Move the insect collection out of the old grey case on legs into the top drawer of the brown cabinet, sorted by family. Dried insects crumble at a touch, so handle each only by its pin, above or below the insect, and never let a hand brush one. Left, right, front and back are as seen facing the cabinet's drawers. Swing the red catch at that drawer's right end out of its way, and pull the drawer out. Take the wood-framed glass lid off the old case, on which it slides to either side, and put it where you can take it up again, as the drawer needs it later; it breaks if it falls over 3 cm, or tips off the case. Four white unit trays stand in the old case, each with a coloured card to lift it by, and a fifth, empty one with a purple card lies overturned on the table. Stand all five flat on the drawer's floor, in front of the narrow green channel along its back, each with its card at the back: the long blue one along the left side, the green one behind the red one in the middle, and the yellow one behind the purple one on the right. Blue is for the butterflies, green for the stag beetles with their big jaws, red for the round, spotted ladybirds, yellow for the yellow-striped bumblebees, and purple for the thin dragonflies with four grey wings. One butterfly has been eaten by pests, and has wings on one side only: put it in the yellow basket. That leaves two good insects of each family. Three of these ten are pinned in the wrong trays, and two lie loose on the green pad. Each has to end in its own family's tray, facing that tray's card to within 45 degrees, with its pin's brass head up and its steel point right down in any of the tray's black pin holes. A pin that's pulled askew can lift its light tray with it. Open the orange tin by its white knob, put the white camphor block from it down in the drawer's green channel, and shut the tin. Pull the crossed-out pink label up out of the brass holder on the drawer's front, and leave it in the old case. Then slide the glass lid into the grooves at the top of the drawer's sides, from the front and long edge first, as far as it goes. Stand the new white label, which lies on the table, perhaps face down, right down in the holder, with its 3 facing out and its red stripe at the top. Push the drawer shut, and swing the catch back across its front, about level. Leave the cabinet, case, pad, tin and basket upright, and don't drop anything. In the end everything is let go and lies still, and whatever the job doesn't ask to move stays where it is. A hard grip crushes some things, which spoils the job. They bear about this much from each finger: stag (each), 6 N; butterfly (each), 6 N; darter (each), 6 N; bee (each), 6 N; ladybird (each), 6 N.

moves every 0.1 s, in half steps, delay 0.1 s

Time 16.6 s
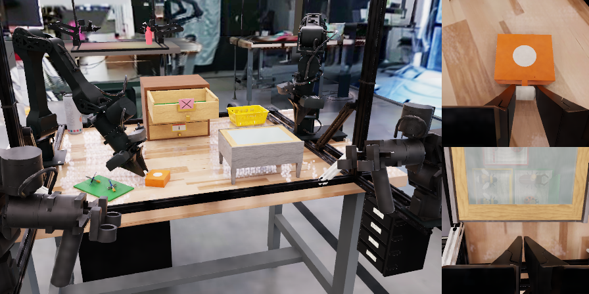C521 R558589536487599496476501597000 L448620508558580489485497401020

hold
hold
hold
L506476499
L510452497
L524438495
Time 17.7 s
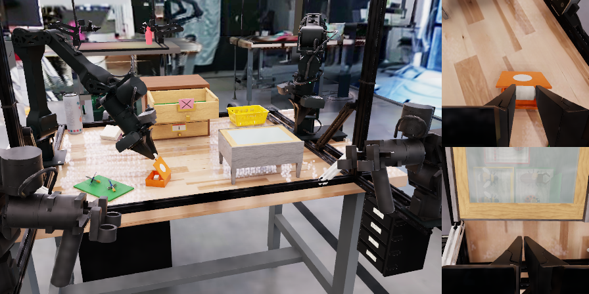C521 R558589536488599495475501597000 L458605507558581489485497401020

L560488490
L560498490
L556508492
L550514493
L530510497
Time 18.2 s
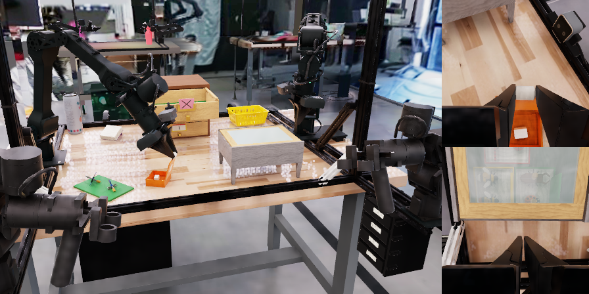C521 R558589536488599495475501597000 L472604504558581488484497401020

L510504500
L502500501501500498515
L502500501501500498515
L500500500500500500511
hold
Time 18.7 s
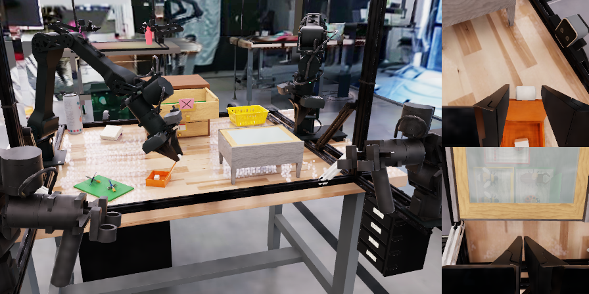C521 R558589536488599495475501597000 L474605504558581489484498401033

hold
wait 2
L475490503501500506500
L451484508502500514500
L443498509503500522500
L450514507502500524500
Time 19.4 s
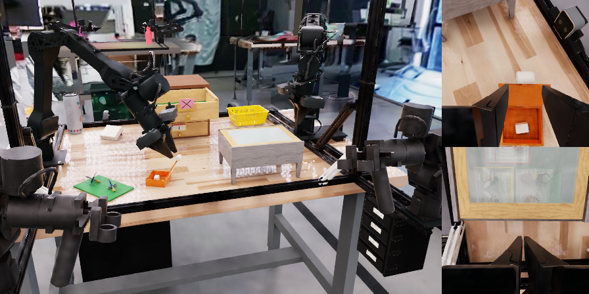C521 R558589536488599495475501597000 L469604505553584490485498401034

L458520506504500521500
L478510503502500511500
L483508502501500508500
L482508501502500511500
L479510501502500511500
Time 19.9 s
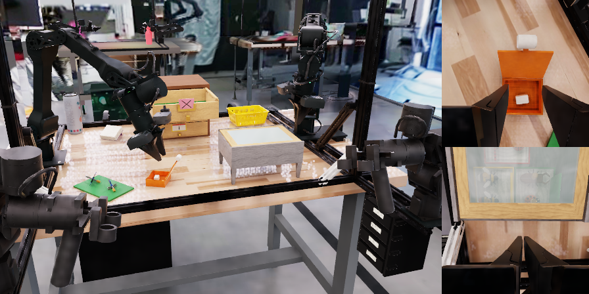C521 R558589536488599495475501597000 L461607507541591492485498401034

L483508502501500508500
L488508503502500507500
L489506502501500506500
L490504500501500506500
L490506500
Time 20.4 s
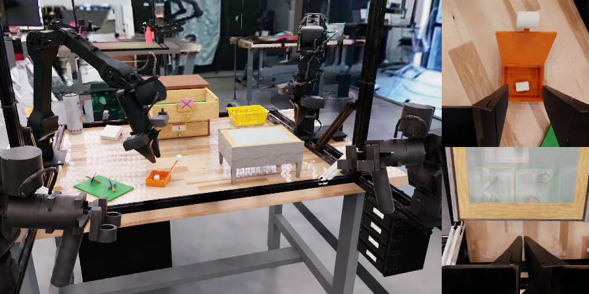C521 R558589536488599495475501597000 L457608507535593493485498401034

L490506503501500506500
L492504501
L496502502
hold
hold
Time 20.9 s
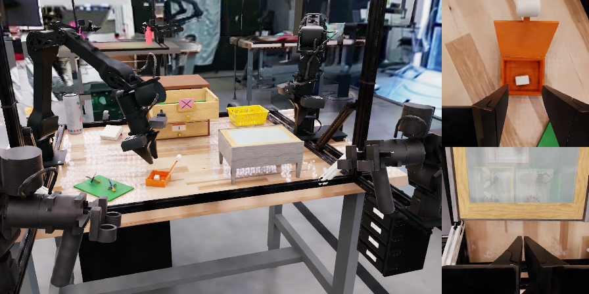C521 R558589536488599495475501597000 L455609507532594493485498401034

hold
L504518498499490494500
L510532497497484490500
L508536499497484490500
L504530501499492494500
L503524500
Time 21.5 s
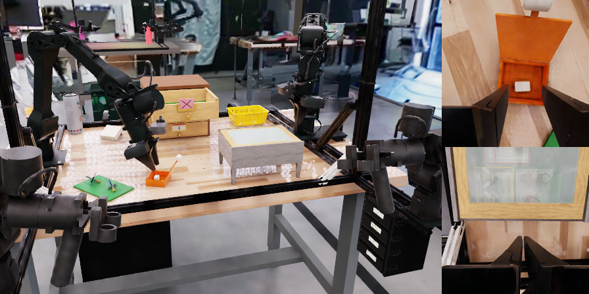C521 R558589536488599495475501597000 L456615507538592495493497400034

L501520498
L500514500
L499510502
L500510500
L500512500
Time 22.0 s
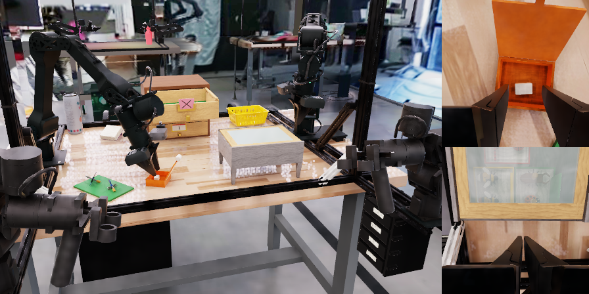C521 R558589536488599495475501597000 L456619507538592495494497400034

L500512500
L500512500
L500512500
L500506500500498500481
L500502500500498500481
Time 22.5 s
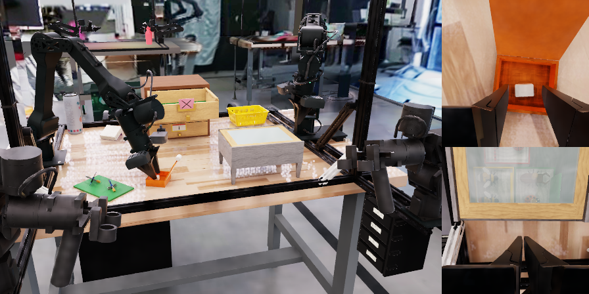C521 R558589536488599495475501597000 L457621507539592495494497400031

L498502499500500500488
hold
hold
hold
L500500500500500500506
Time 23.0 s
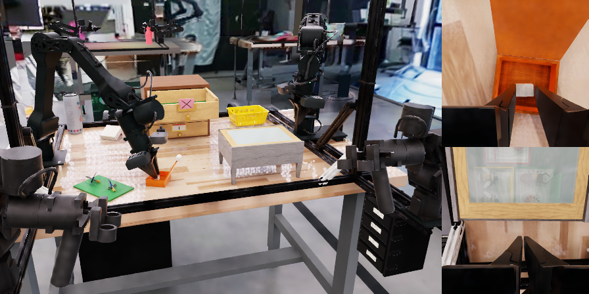C521 R558589536488599495475501597000 L457621507539592495494497400019

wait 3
L500462510500494500500
L500424520500488500500
L505416539498474499500
L510430556498464496500
L510438563498458496500
L507438560498458499500
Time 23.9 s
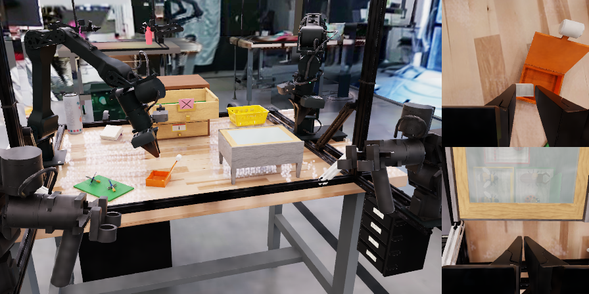C521 R558589536488599495475501597000 L457606516540592502513497401019

L504438561498458499500
L503438562498460496500
L503438562498460496500
L502436560498460496500
L502436560498458496500
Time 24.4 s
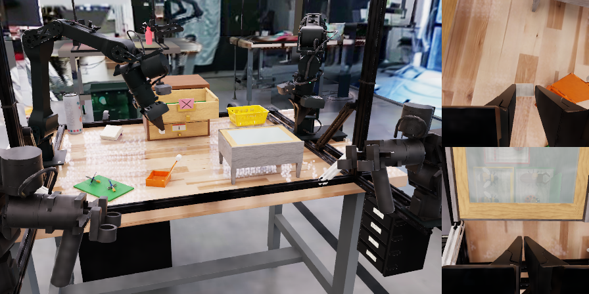C521 R558589536488599495475501597000 L458591531538591515547495412019

L501438558498458496500
L500442560498460496500
L500446560498460496500
L498458562500458497500
L498466562500458497500
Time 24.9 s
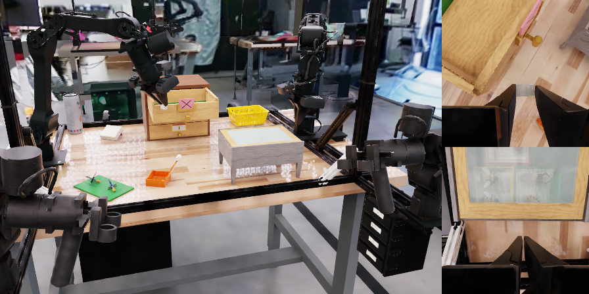C521 R558589536488599495475501597000 L458577546534590527574492434019

L497478563500458497500
L496486565500460497500
L499500564498460499500
L499508564498460499500
L499516564498458499500
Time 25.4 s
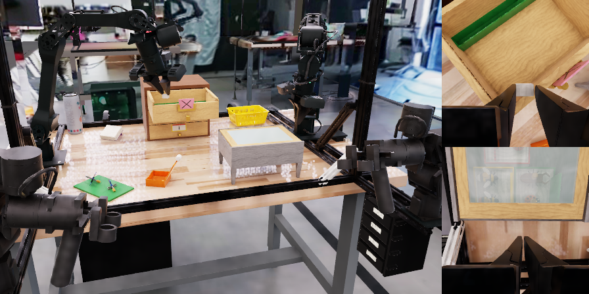C521 R558589536488599495475501597000 L457573562523590537593491464019

L496518568498458499500
L498518566497458498500
L499520564496460499500
L500512540497476500500
L499510534500480500500
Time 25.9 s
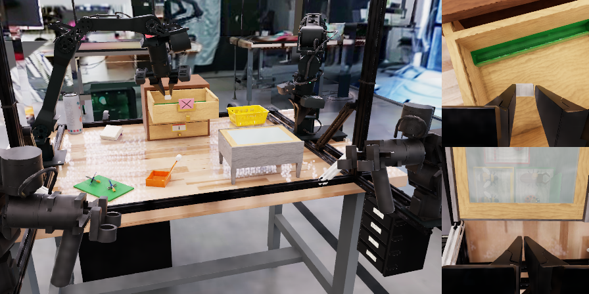C521 R558589536488599495475501597000 L456579578509591541600490500019

L499508534500478500500
L500508540498474499500
L499506524498484499500
L500504520500488500500
L498504519500488500500
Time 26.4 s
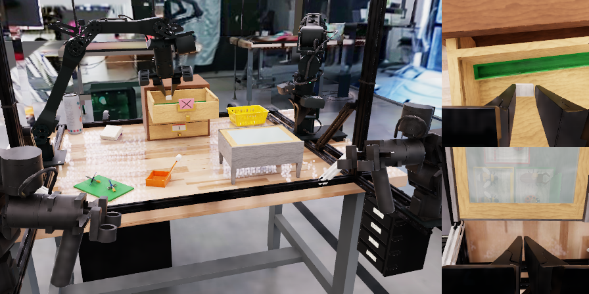C521 R558589536488599495475501597000 L456581585503591541599490514019

L498504519500486500500
L501504516500490500500
L500502513500492500500
L499500512501492498500
L499502512500494497500
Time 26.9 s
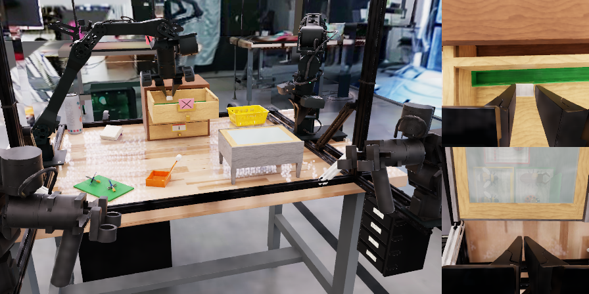C521 R558589536488599495475501597000 L455582588499591541597490522019

L499502512498494499500
L500502510500494500500
L501500506
hold
hold
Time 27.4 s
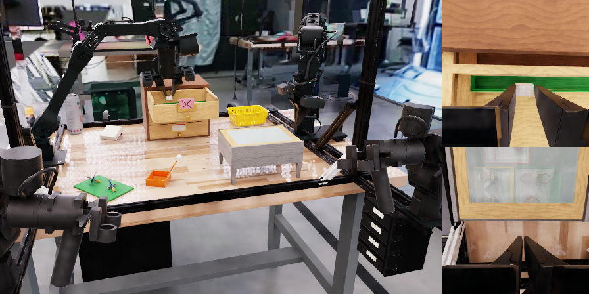C521 R558589536488599495475501597000 L455582590498591541596490527019

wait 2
L502508507498500503500
L504516511496500505500
L503514510
L502512504498500503500
L500512503
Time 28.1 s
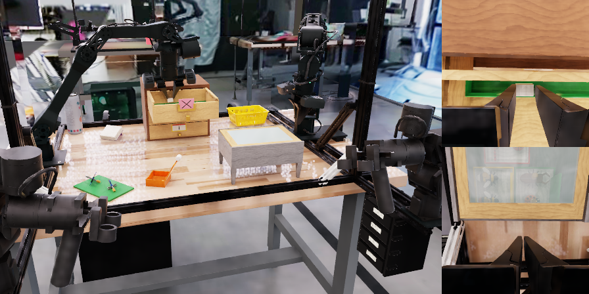C521 R558589536488599495475501597000 L456585592496592540596493527019

L502512501498500503500
L500508500
L500506500
L498510499499500502500
L499510502499500502500
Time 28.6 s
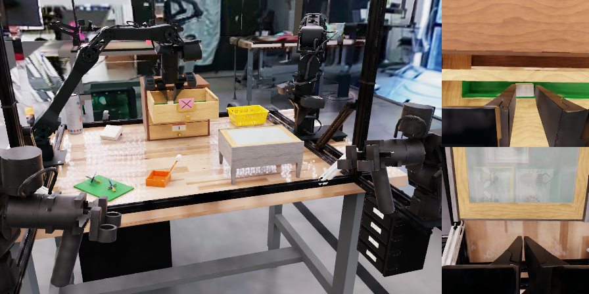C521 R558589536488599495475501597000 L456587592494592539596495528019

L500508500499500504500
L502506501
L500502500499500502514
L497500500500500500511
L502500501501500498507
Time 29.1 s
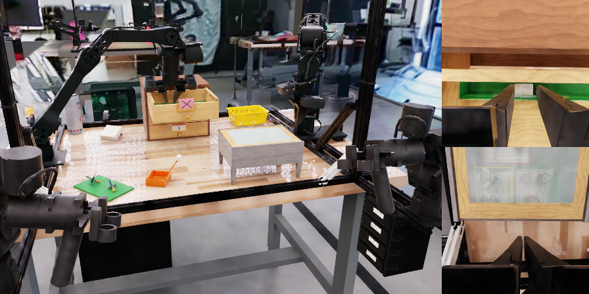C521 R558589536488599495475501597000 L456589592492592538596497527026

hold
hold
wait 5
L502474494503504492500
L504446488507506485500
L516444469506520482510
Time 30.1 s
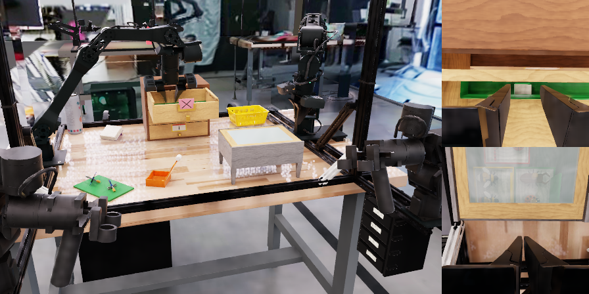C521 R558589536488599495475501597000 L456586591496592539596493526030

L525460454505530486510
L530470445504538488507
L528468446504538488500
L526470447504540488500
L525472444506540489500
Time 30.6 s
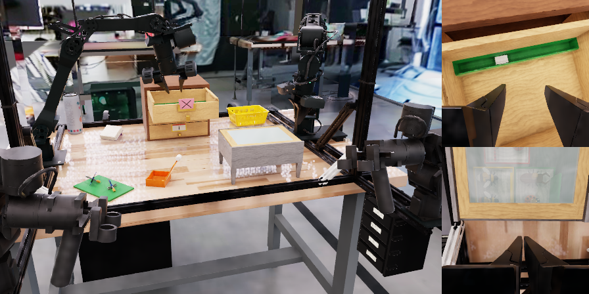C521 R558589536488599495475501597000 L462576580518589541598481499040

L522476441504540491500
L519478442504538491500
L519482442506538492500
L519486442509540492500
L516490439509540492500
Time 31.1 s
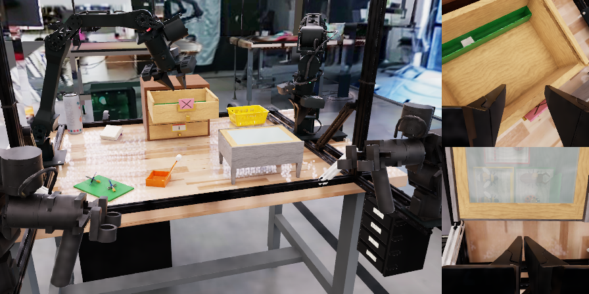C521 R558589536488599495475501597000 L468570566538585535590474465040

L514494438508540493500
L514498438508540493500
L514502438509540494500
L513510437511540496500
L511514436510540497500
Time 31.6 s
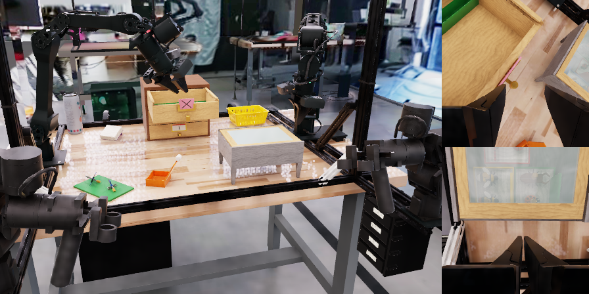C521 R558589536488599495475501597000 L473570548555580523568473432040

L510522434511540498500
L508524436511538498500
L506530436511538498500
L504534435510540500500
L501540436512540501500
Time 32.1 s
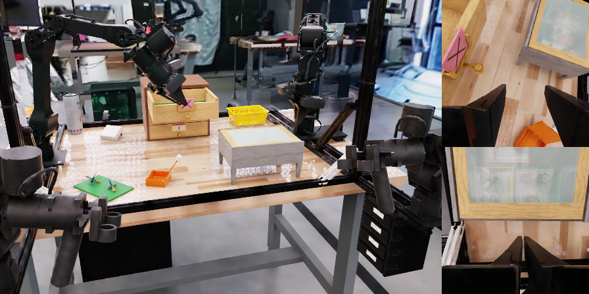C521 R558589536488599495475501597000 L475576534561578512544479413040

L497542438513538502500
L497526460507524500500
L496530462506522502500
L495540454509528502500
L496532459509524502500
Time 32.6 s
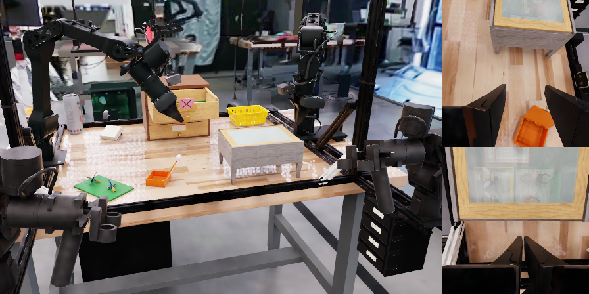C521 R558589536488599495475501597000 L474585521562579502520486403040

L492532464507524500500
L491534463506524502500
L490536460508526503500
L494518478504514501500
L495514484503510500500
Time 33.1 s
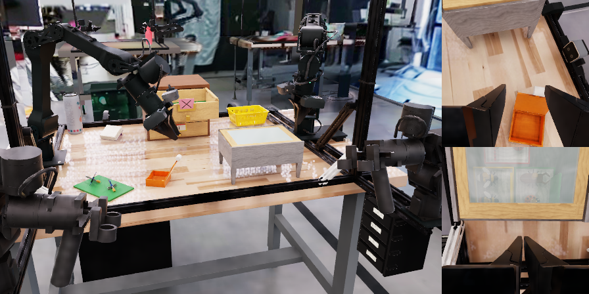C521 R558589536488599495475501597000 L472593511560580493498493400040

L495516481503510500500
L495518481504512501500
L497516485504510501500
L496512489503508500500
L496508489502506501500
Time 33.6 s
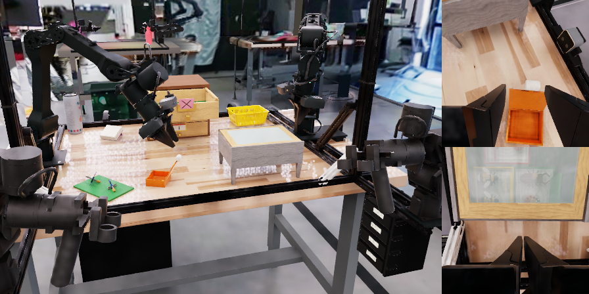C521 R558589536488599495475501597000 L471597508559580491490496401040

L497508490502506501500
L499506492
L498506493501506498500
L497508490502506501500
L499504494
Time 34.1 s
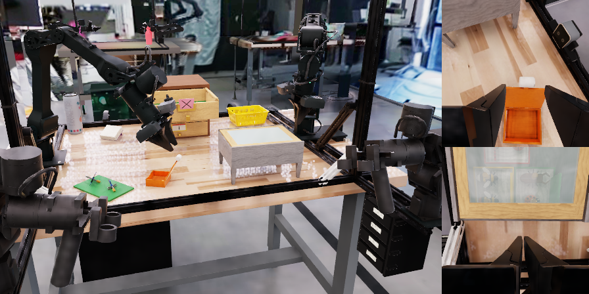C521 R558589536488599495475501597000 L470598506558581489486497401040

hold
hold
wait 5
L507512498
L512522497
L512524497
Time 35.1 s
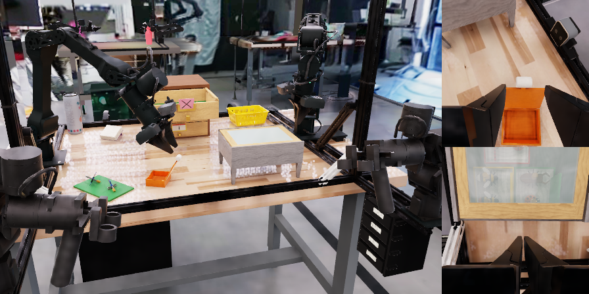C521 R558589536488599495475501597000 L471601505558581489485498401040

L507516498
L507512500
L507512500
L506510499
L506508499
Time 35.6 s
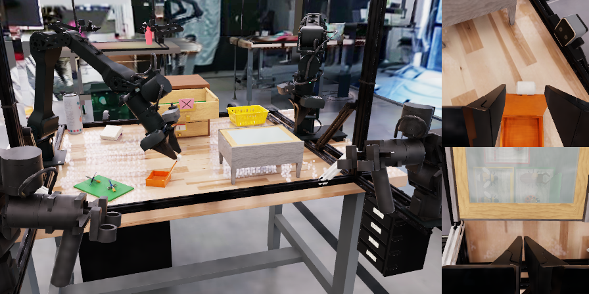C521 R558589536488599495475501597000 L473604504558581489485497401040

L506510499
L506510499
L507508498
L504506501501500498474
L501502498501500498474
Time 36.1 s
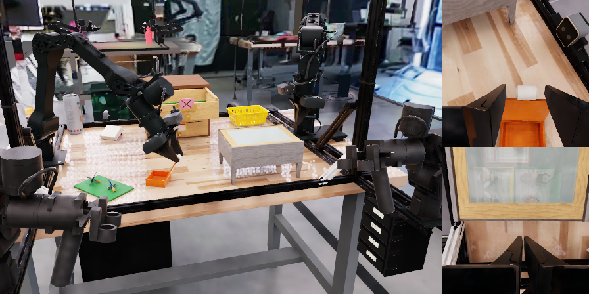C521 R558589536488599495475501597000 L475606504558581489485497401036

L499500502500500500483
L499500502500502500495
L500500500500502500495
L500502500500500500495
L498500499500500500504
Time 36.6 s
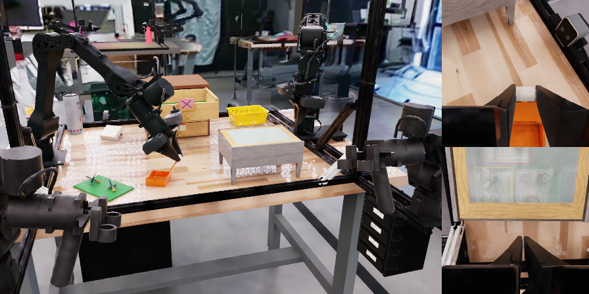C521 R558589536488599495475501597000 L475606504558581489484497401020

hold
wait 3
L475492503
L448482508
L434488510
L432500511
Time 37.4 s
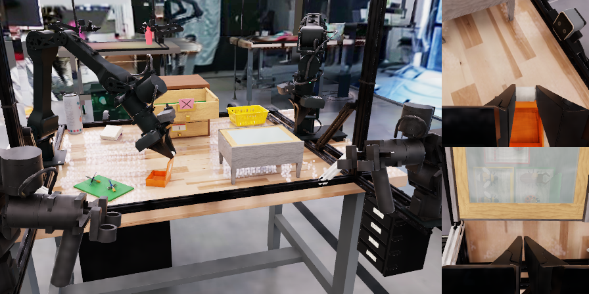C521 R558589536488599495475501597000 L468604505558581488484497401020

L436516509
L440524510
L448536508
L458540506
L472532504
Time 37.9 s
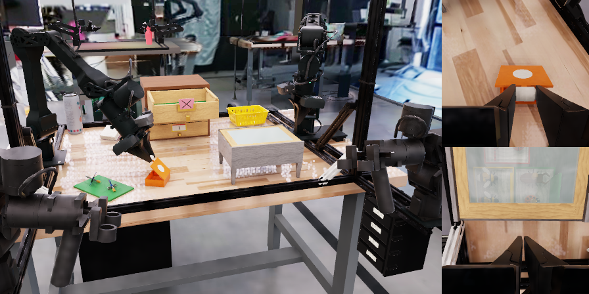C521 R558589536488599495475501597000 L453609508558581489484497401020

L482528501
L490526500
L490526500
L492522501
L494518501
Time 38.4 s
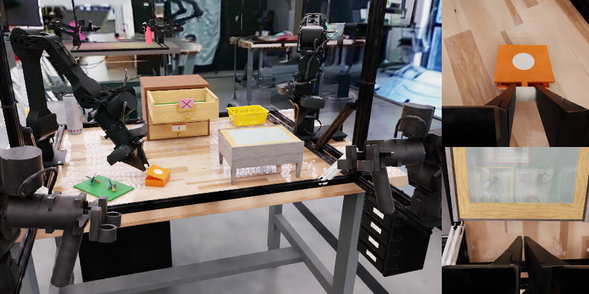C521 R558589536488599495475501597000 L449616508558580489484497401020

L497514500
L498512499
L498510499
L498510499
L499512502
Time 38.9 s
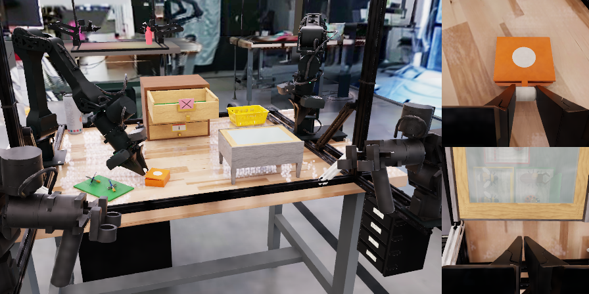C521 R558589536488599495475501597000 L449619508558580489484497401020

L498510499
L498506499
hold
hold
hold
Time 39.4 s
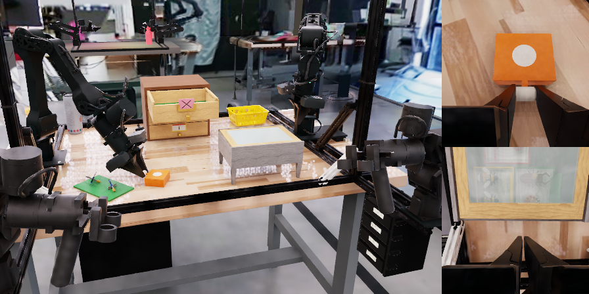C521 R558589536488599495475501597000 L448621508559580489484497401020

L500500500500500503515
L500500500500500503515
L500500500500500500511
hold
hold
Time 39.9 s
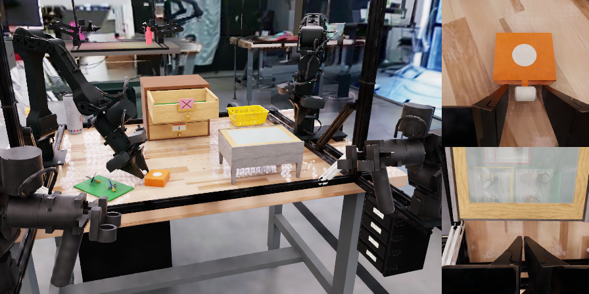C521 R558589536488599495475501597000 L448621508558581489484498401034

hold
hold
L503470500
L504440501504500498500
L504436501
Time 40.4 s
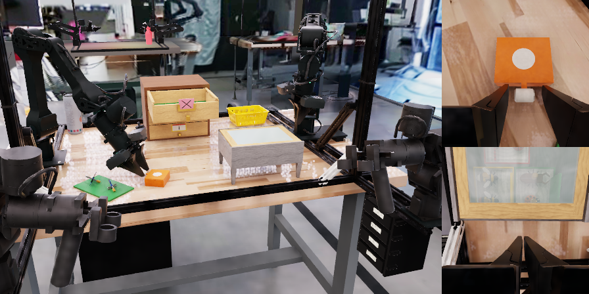C521 R558589536488599495475501597000 L449617508558581489484498401034

L520458503516504492500
L538472503527508488500
L548478504534510485500
L549480505535510484500
L549480505535508484500
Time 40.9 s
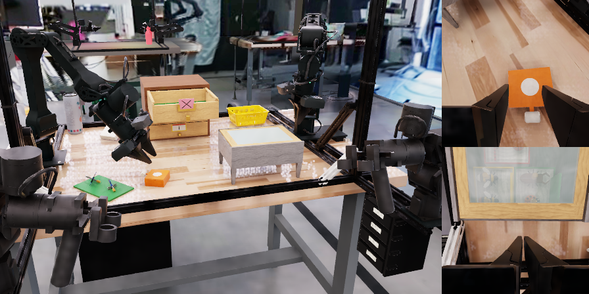C521 R558589536488599495475501597000 L457607509565576502478521405034

L548482504535508484500
L548480504535508484500
L550480503535510484500
L550480503535510484500
L549480502535510484500
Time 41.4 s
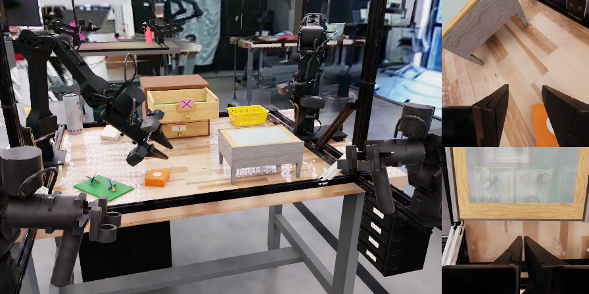C521 R558589536488599495475501597000 L468603509575564515476548416034

L548482504537508485500
L548480504535508484500
L549480502535510484500
L549480502535510484500
L548480504537510485500
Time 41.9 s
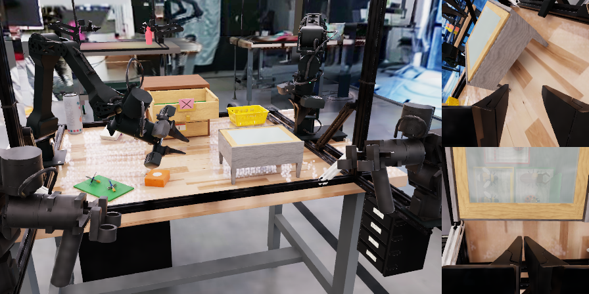C521 R558589536488599495475501597000 L482597509586545525478576439034

L548478504535508484500
L549480502535508484500
L548480504535508484500
L548480504535510484500
L546480502537510485500
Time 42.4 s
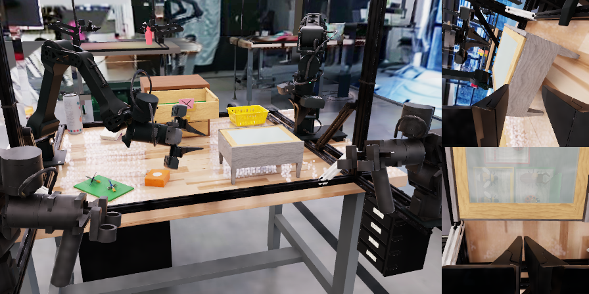C521 R558589536488599495475501597000 L493593509592527528485592464034

R501518498 L547480501535510484500
R501536498 L547480501535508484500
R501540498 L544486501532508484500
R500536500 L542494502530508487500
R491520498 L526524499518506493500
